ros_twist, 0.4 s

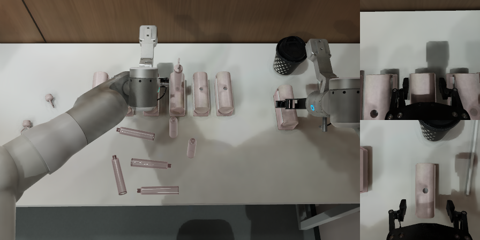R 554 -305 100, 45 1 -89, 2 -100 0, 70. L 649 72 48, 57 0 -82, 0 -100 0, 53. Camera 146 3 872, 42 -1 -91, 1 -100 2

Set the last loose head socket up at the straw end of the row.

right_twist: {linear: {x: 0.012, y: 0.000, z: -0.020}, angular: {x: 0.00, y: 0.00, z: 0.00}}
right_gripper: {position: 0.070}
left_twist: {linear: {x: 0.000, y: -0.002, z: 0.000}, angular: {x: 0.00, y: 0.00, z: 0.00}}
left_gripper: {position: 0.052}
